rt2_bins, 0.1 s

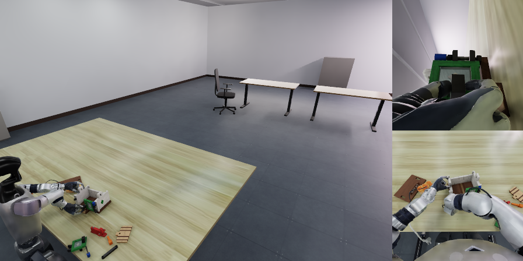R 284 -37 57, 69 -72 3, 1 -4 -100, 14, tips -6 82 131, -3 110 131, -11 81 87, -26 81 86, -39 85 77. L 347 77 111, 23 -86 -46, 97 24 3, 34, tips 1 74 134, 0 123 135, 12 82 88, 27 82 88, 40 85 79. Camera -206 -1270 1109, 76 50 -41, 55 -84 0

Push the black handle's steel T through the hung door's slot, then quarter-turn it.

0 128 128 128 125 127 128 255 128 128 128 128 128 128 128 128 128 128 128 128 128 128 128 128 128 128 128 128 128 255 128 128 128 128 128 128 128 128 128 128 128 128 128 128 128
